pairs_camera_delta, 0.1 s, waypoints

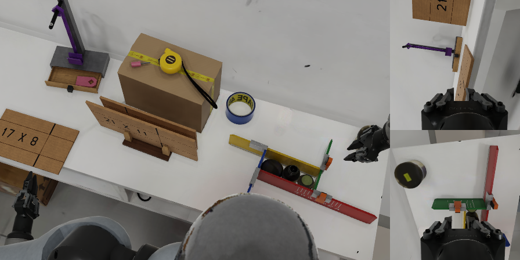R 404 63 1236, -30 30 91, -41 82 -40, 30. L -468 135 1359, 2 -87 49, 14 49 86, 25. Camera 1300, 0 -44 -90

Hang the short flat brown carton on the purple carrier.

R: position x=+0 y=-1 z=+1 rotation rx=-0.1 ry=-0.2 rz=+0.0 grip=+1 | L: position x=-3 y=+7 z=+5 rotation rx=+1.4 ry=-2.8 rz=+0.8 grip=-1
